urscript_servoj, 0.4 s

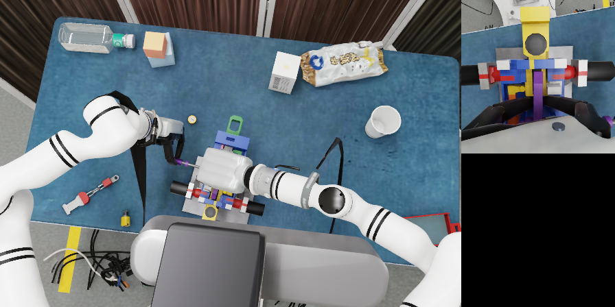R joints 56 -81 39 -92 152 13 98, 329 28 144, -19 4 -98, 15 99 1, 9, tips -10 83 126, -8 117 132, -15 88 81, -33 87 76, -52 92 73. L joints -62 -80 -65 -76 -80 75 137, 368 130 147, -70 -27 -66, 69 -7 -72, 13, tips -7 80 135, -5 117 142, 6 89 89, 23 90 84, 42 97 82. Camera 197 -20 1105, 21 3 -98, 13 -99 0
servoj([0.9861, -1.4206, 0.6844, -1.6131, 2.6569, 0.2300, 1.7126]) # right
rq_move(234) # right
set_thumb([-0.010, 0.083, 0.126]) # right
set_index([-0.008, 0.117, 0.132]) # right
set_middle([-0.015, 0.088, 0.081]) # right
set_ring([-0.033, 0.087, 0.076]) # right
set_little([-0.052, 0.092, 0.073]) # right
servoj([-1.0903, -1.4038, -1.1316, -1.3342, -1.3899, 1.3007, 2.3935]) # left
rq_move(223) # left
set_thumb([-0.007, 0.080, 0.135]) # left
set_index([-0.005, 0.117, 0.142]) # left
set_middle([0.006, 0.089, 0.089]) # left
set_ring([0.023, 0.090, 0.084]) # left
set_little([0.042, 0.097, 0.082]) # left

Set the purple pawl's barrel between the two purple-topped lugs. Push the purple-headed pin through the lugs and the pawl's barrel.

servoj([0.9856, -1.4243, 0.6796, -1.6098, 2.6539, 0.2318, 1.7097]) # right
rq_move(254) # right
set_index([-0.008, 0.117, 0.131]) # right
servoj([-1.1223, -1.4233, -1.1258, -1.3235, -1.3877, 1.3081, 2.3636]) # left
rq_move(255) # left
set_thumb([-0.007, 0.079, 0.135]) # left
set_index([-0.005, 0.117, 0.141]) # left
